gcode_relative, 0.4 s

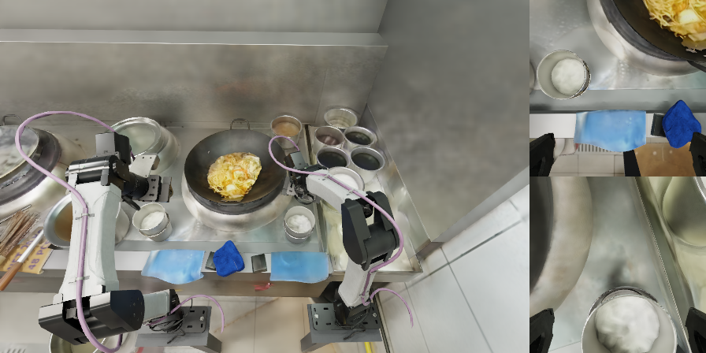R 404 -169 179, 43 -17 -89, -32 -95 2, 87. L 276 299 366, 46 -2 -89, -3 -100 1, 90. Camera -128 -9 917, 64 -2 -77, -2 -100 1

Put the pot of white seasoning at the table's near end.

T1 G91 G1 X-10.2 Y25.8 Z-10.8 A0.4 B2.7 C1.0 S85.9
